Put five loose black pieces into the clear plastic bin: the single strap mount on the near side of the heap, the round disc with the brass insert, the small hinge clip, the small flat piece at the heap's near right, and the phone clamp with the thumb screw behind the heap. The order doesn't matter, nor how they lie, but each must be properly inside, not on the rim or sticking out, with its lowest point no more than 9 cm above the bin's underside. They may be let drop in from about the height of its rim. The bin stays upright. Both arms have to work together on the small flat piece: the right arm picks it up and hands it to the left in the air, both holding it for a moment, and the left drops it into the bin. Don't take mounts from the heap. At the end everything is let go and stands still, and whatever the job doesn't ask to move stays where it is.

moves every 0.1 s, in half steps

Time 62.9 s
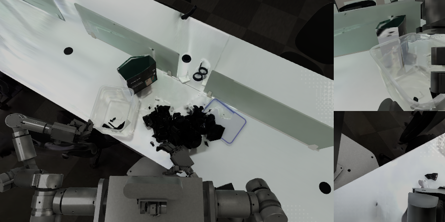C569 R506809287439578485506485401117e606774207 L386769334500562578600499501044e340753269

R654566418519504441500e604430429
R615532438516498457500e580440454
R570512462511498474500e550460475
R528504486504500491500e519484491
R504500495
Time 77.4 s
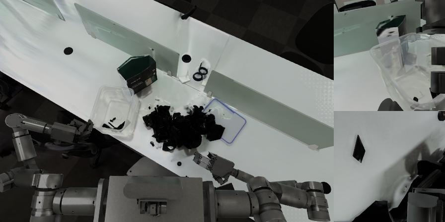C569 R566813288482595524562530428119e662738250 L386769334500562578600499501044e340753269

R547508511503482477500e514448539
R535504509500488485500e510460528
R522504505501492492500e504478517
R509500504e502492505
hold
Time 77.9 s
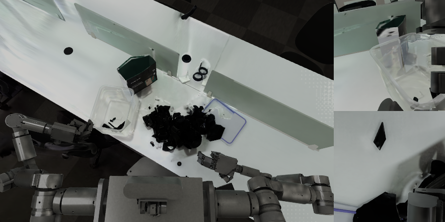C569 R573815290490596525571524434119e664730256 L386769334500562578600499501044e340753269

hold
hold
hold
R500500500500500500460
R500500500500500500460
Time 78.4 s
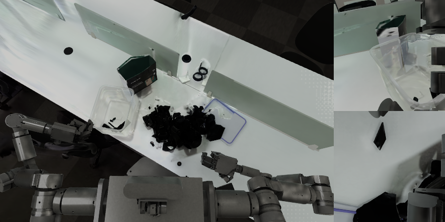C569 R573815290490596525571524434073e664730256 L386769334500562578600499501044e340753269

R500500500500500500464
R500500500500500500460
R500500500500500500513
hold
hold
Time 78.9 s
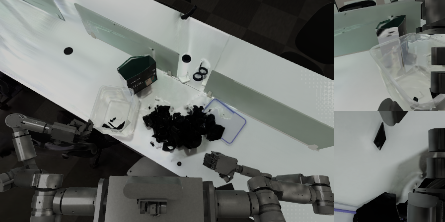C569 R573815290490596525571524434033e664731256 L386769334500562578600499501044e340753269

hold
R503508508
R504516517
R504518521
R504518521498500499500
R505516519e493522480
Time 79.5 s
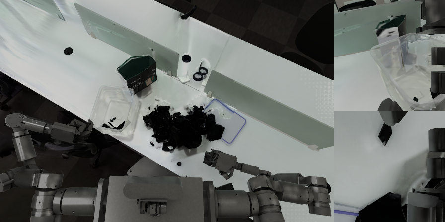C569 R574818294490597523571523434033e663734255 L386769334500562578600499501044e340753269

R504514521e493524480
R503516514
R502514512
R501514507
R499514506
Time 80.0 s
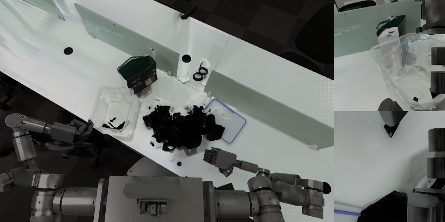C569 R575823297491597523571523434033e661739252 L386769334500562578600499501044e340753269

R499514506
R500512504
R500510504
R500508504
R500508504
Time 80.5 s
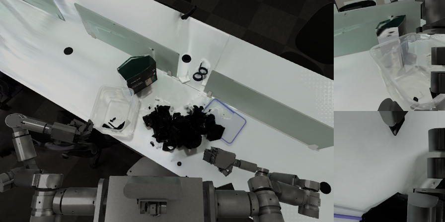C569 R575826298491597523571523434033e660742252 L386769334500562578600499501044e340753269

R501508503
R501506503
R501506503
R501506503
R499504502
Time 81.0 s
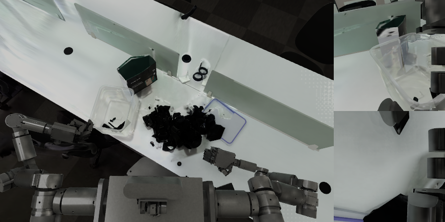C569 R576828299491597523571523434033e659744252 L386769334500562578600499501044e340753269

R499504502
R501504503
R501504503
R499504502
hold
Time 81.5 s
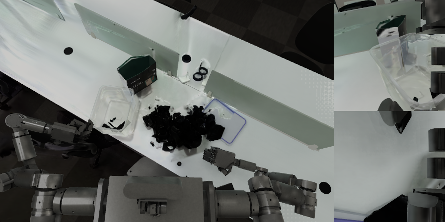C569 R576829299491597523571523434033e658745252 L386769334500562578600499501044e340753269

R500502500
R500504500
R499504502
R499504502
R500504500
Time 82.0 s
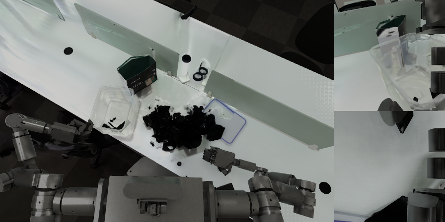C569 R576830300491597523571523434033e658746252 L386769334500562578600499501044e340753269

R500504500
hold
hold
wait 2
R500504500 L500500500500500500478
R498510499 L500500500500500500478
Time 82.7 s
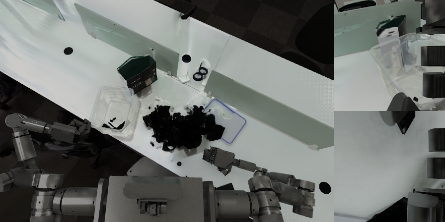C569 R576831299491597523571523434033e657747252 L386769334500562578600499501019e340753269

R498512499 L500500500500500500507e478480486
R500510500 L500498500e472474484
R499508502
R500506500
R503504497
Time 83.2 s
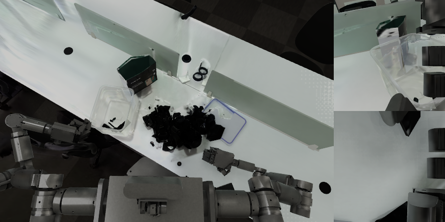C569 R576833299490597523571523434033e656749252 L386768334500562578600499501021e337750267

R503504497 Le476474485
R503506497 Le476472485
R503506499
R503504499
R503504499
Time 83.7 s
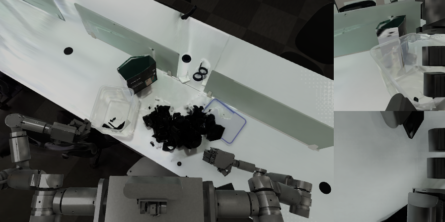C569 R576834299490597523571524434030e656749252 L386768334499562578600500501021e335747266

R503504499
R503504497 Le486480492
R503506497 Le486480492
R503506499
R503504499
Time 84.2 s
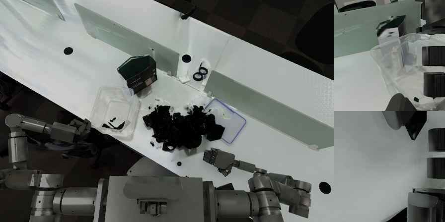C569 R577834299489597523571524434028e655750251 L386768335499562578600500501021e333745265

R503504499501500498505
R503506497501500498505
R505506498
R503504499498500499505
R503504499498500499505
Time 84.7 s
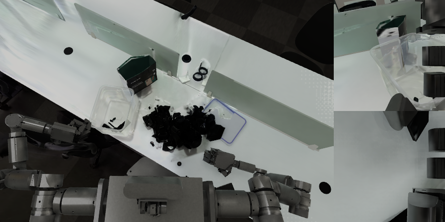C569 R577835298489597524571524434026e655750251 L386768334499562578600500501021e333745265

R503504499501500498506 Le493490497
R500502500501500498506 Le493490497
R500502500500500500506
R503504499500500500506
R503504499499500497506
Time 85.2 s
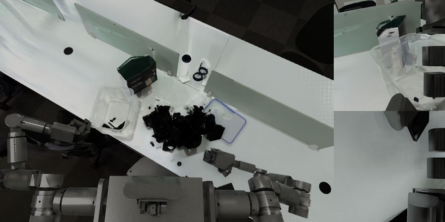C569 R577835298489597524571524434026e655750251 L386768334499562578600500501021e332744265

R502502501499500497506
R502502501500500500506
R501506498500500500489
R500506500501500498489
R502506501
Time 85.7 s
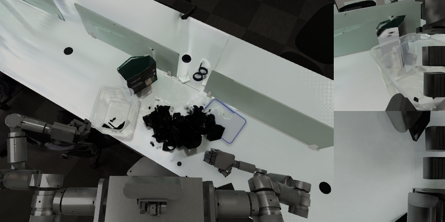C569 R577836298490597523571523434017e655750251 L386768334499562578600500501021e332743265

R500504500
hold
hold
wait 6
R502504501500500500492
R502506501500500500492
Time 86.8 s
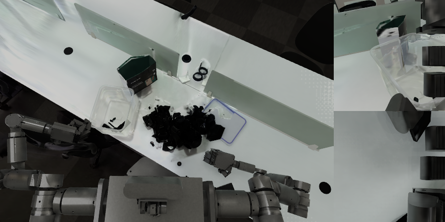C569 R577836298490597523571524434011e655751251 L386768334499562578600500501021e332743265

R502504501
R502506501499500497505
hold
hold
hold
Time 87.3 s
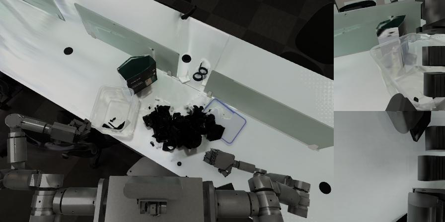C569 R577836298490597523571523434011e655749252 L386768334499562578600500501021e332743265

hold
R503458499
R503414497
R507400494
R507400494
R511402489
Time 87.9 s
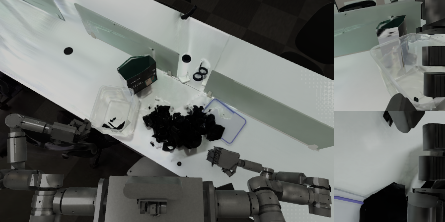C569 R578814297491597524571523434009e664730255 L386768334499562578600500501021e332743265

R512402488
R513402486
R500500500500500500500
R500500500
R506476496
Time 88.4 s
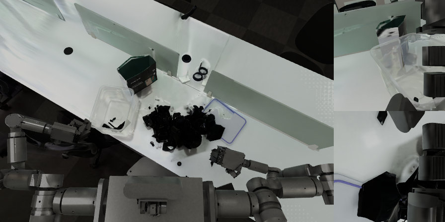C569 R579801295490596525572524434009e664714266 L386768334499562578600500501021e332743265

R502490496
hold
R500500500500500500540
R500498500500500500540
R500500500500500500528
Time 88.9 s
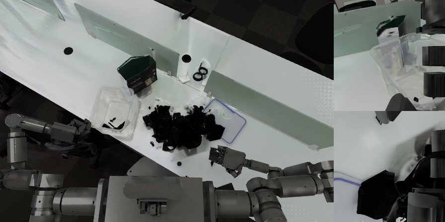C569 R579800295490597524572524434049e664711269 L386768334499562578600500501021e332743265

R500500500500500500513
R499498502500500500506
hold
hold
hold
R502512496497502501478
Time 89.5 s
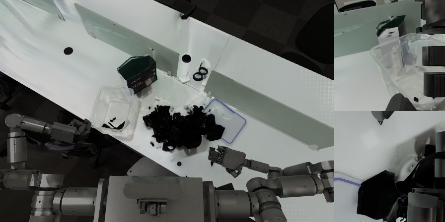C569 R579800295490597524571524434045e664712268 L386768334499562578600500501021e332743265

R501524492494506499478
R502526490494506499506
R502526490493506501500
R501526492495506502500
R501526492496506500500
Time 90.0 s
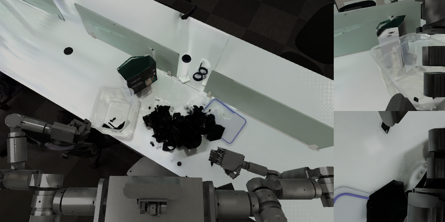C569 R580807293491598519567520429034e665718263 L386768334499562578600500501021e332743265

R501524492494506499500
R501520494496506500500
R501518494496506500500
R501518494496504500500
R502516494497504501500
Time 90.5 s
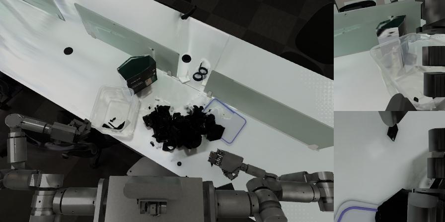C569 R580813291492599515564517425034e665723259 L386768334499562578600500501021e332743265

R502514496497504501500
R500514496496504500500
R500512496
R501510498498502499500
R501510498
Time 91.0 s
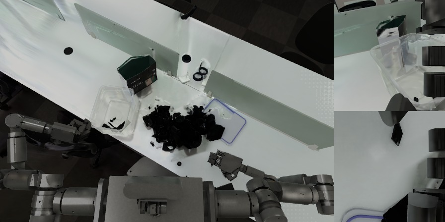C569 R580816290492599513562515423034e665726256 L386768334499562578600500501021e332743265

R500508496497502501500
R502508496
R501508498498502499500
R498506499
R499506497497502501500
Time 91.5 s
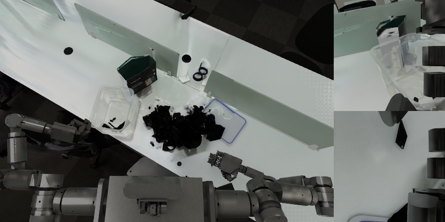C569 R581818289492599511560513421034e665728254 L386768334499562578600500501021e332743265

R501506498
R501504498
R500504500
R500504500500502500500
R501504498
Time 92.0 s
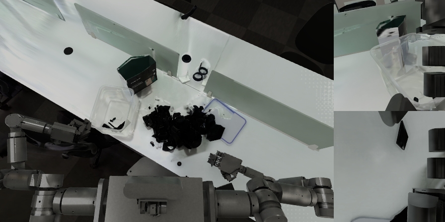C569 R581819289492599511560513421034e665729253 L386768334499562578600500501021e332743265

R501504498
R500504500498502499500
R500504500
R501504498
R501504498
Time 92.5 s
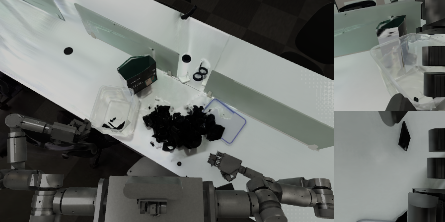C569 R581820288493599510559512420034e665730252 L386768334499562578600500501022e332743265

R501504498497502501500
R500504500
hold
hold
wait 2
R497510503497504503500
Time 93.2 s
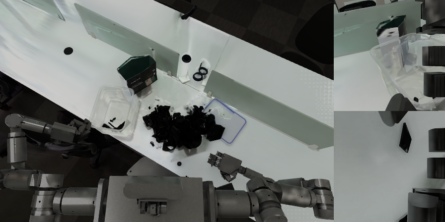C569 R581821288492599508557512419034e664732251 L386768334499562578600500501022e332743265

R493518506496510505500
R493520510496512505500
R494518508493510506500
R496514505496506505500
R496512505498506504500
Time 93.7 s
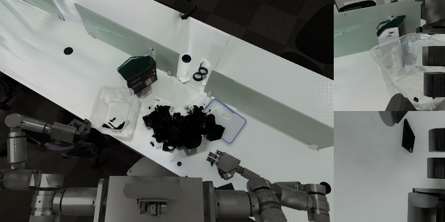C569 R579826290488599505550510414034e662738247 L386768334499562578600500501022e332743265

R495512507497508503500
R496512505497506503500
R496512505497506503500
R496510505497506503500
R497510503497504503500
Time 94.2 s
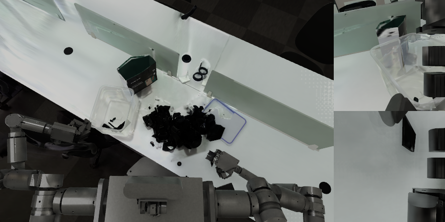C569 R578829291485599502545509411034e661742244 L386768334499562578600500501022e332743265

R498508504497504503500
R498506504
R497506501499504502500
R497506501
R498506504
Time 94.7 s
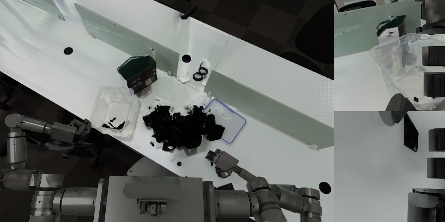C569 R578831292484599501542508410034e659745243 L386768334499562578600500501022e332743265

R499506502
R499504502
R497504501
R497504501
R500506500
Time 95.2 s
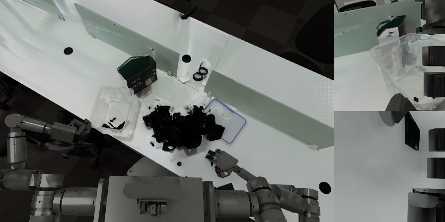C569 R578832292484599501542508409034e659746243 L386768334499562578600500501022e332743265

R500504500
R497504501
R497504501
R499504502
R499504502
